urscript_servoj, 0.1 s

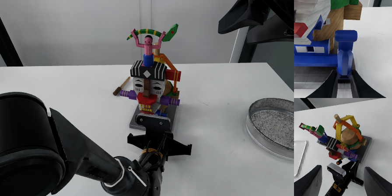R joints 11 66 -75 23 58 4, 295 -164 352, 62 43 -66, 18 -90 -40, 50. L joints -59 133 -65 -50 -55 17, 379 -67 28, 91 -28 -32, -28 -96 5, 16. Camera -2 -21 470, 76 1 -65, 0 -100 -1
servoj([0.1992, 1.1526, -1.3030, 0.3951, 1.0161, 0.0781]) # right
rq_move(126) # right
servoj([-1.0274, 2.3178, -1.1293, -0.8779, -0.9617, 0.2947]) # left
rq_move(213) # left

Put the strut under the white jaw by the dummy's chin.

rq_move(127) # right
servoj([-1.0230, 2.3129, -1.1206, -0.8715, -0.9795, 0.2935]) # left
rq_move(255) # left
